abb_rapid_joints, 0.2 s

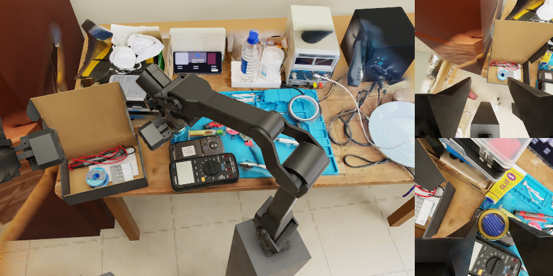R joints 28 88 70 -50 11 8, 326 -94 129, 42 0 -91, 27 -95 13, 39. L joints -4 62 89 -80 -3 -3, 233 224 313, 61 1 -79, 1 -100 0, 55. Camera -179 10 859, 51 -19 -84, -36 -93 0
T_ROB_R: MoveAbsJ [28.1,88.4,70.3,-49.9,11.4,8.4], vmax, fine, tool0;
T_ROB_R: g_MoveTo 39.0;
T_ROB_L: MoveAbsJ [-3.9,62.0,89.5,-79.6,-2.9,-3.5], vmax, fine, tool0;
T_ROB_L: g_MoveTo 54.8;

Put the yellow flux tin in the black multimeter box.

T_ROB_R: MoveAbsJ [36.5,83.4,70.1,-54.3,17.8,18.4], vmax, fine, tool0;
T_ROB_R: g_MoveTo 0.0;
T_ROB_L: g_MoveTo 55.8;
